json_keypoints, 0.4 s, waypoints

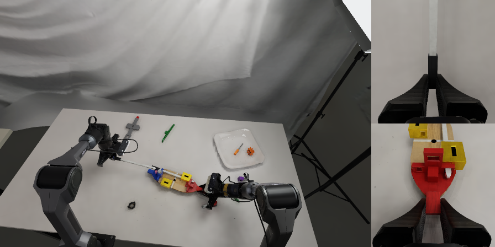R 276 -103 27, 20 74 -64, 97 -26 0, 18. L 372 325 86, 4 0 -100, -99 16 -4, 11. Camera -70 -37 919, 64 3 -77, 9 -100 3
{"right": {"points": [252.9, -191.8, 104.6, 258.1, -98.1, 27.4, 294.9, -107.9, 27.4]}, "left": {"points": [367.7, 325.1, 205.5, 357.0, 327.8, 85.0, 387.1, 322.8, 86.1]}}

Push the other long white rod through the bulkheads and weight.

{"right": {"points": [253.0, -191.7, 104.8, 264.9, -99.8, 27.6, 288.2, -106.0, 27.6]}, "left": {"points": [365.1, 314.8, 193.5, 357.4, 317.5, 73.4, 376.9, 312.8, 73.7]}}
